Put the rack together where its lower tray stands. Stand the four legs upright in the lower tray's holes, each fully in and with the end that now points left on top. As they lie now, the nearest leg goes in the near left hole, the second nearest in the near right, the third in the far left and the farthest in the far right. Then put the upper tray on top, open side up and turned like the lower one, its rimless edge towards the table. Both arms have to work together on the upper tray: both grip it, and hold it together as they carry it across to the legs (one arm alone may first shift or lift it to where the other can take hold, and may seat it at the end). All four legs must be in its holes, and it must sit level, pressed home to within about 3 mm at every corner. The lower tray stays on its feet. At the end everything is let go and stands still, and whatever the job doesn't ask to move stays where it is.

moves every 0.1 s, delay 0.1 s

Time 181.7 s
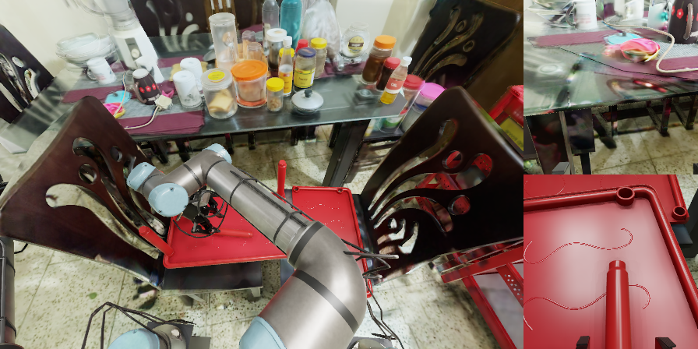C553 R458684333550586494489500401051 L323622345505552586600502493087

R508545499
R505539500
R503529500
R502520500
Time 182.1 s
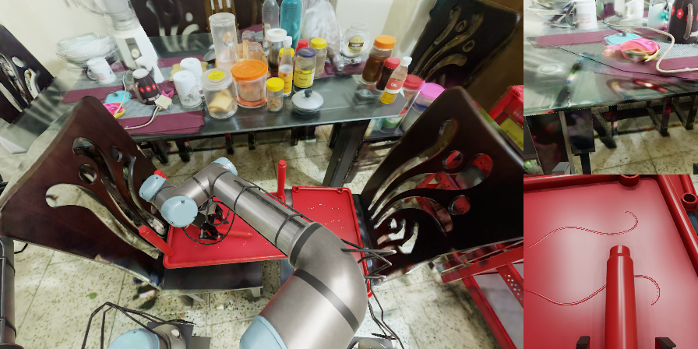C553 R460696333550586495489500401051 L323622345505552586600502493087

R501512500
R501506500
R501502500500500500462
R501500500500500500462
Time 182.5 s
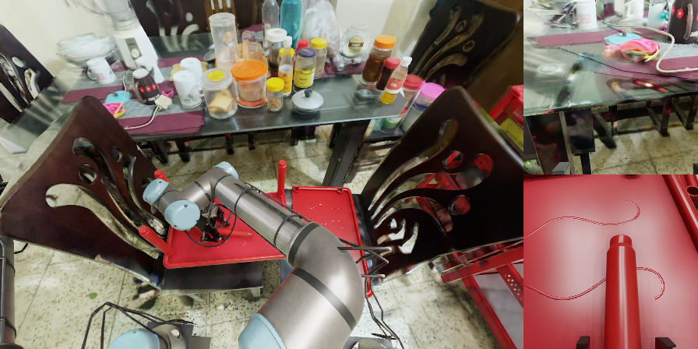C553 R460700333550586495489500401051 L323622345505552586600502493087

R501498500500500500460
R500497500
R500496500500500500461
R500496500500500500473
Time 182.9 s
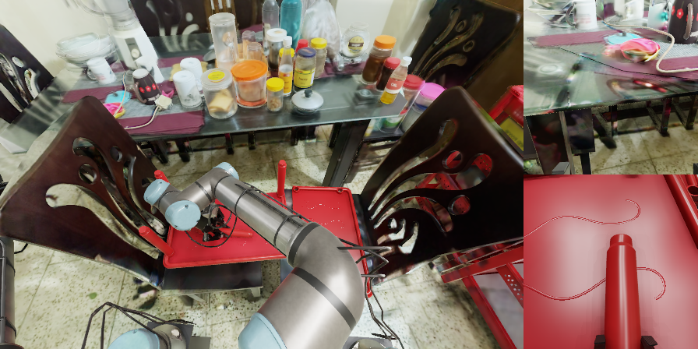C553 R461700333550586494489500401027 L323622345505552586600502493087

R500497500500500501473
R499497500500500501473
R499498500
hold
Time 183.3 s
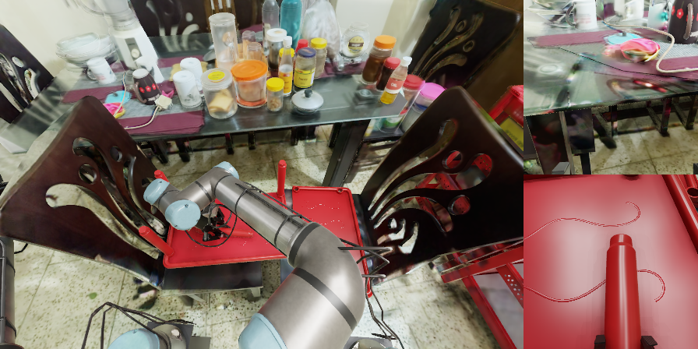C553 R461699333550586494489500401027 L323622345505552586600502493087

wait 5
R501489500
R501477500
R505454499501501503490
R509434499502501508490
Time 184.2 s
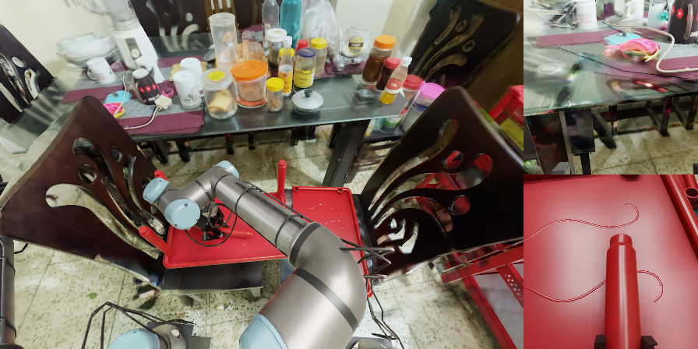C553 R460697333550587494489500401027 L323622345505552586600502493087

R522433496505503518490
R533439494507504528490
R543452491509505536490
R549464490510505541490
